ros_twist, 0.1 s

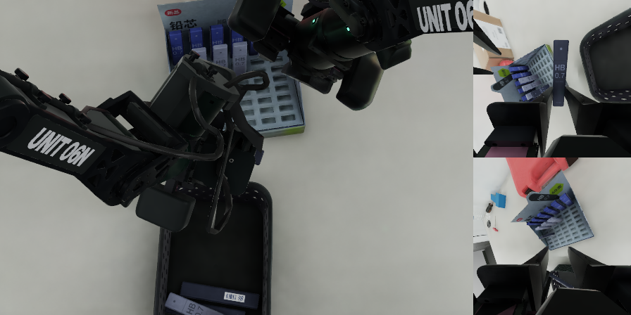R 400 -74 176, 31 41 -86, -29 -82 -49, 32. L 322 11 130, 49 -29 -82, -76 32 -56, 17. Camera -13 -13 838, 40 -2 -92, -2 -100 1

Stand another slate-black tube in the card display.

right_twist: {linear: {x: -0.056, y: 0.005, z: 0.027}, angular: {x: 0.46, y: 0.27, z: -0.31}}
right_gripper: {position: 0.033}
left_twist: {linear: {x: 0.022, y: -0.005, z: 0.009}, angular: {x: -0.48, y: -0.07, z: 0.48}}
left_gripper: {position: 0.000}
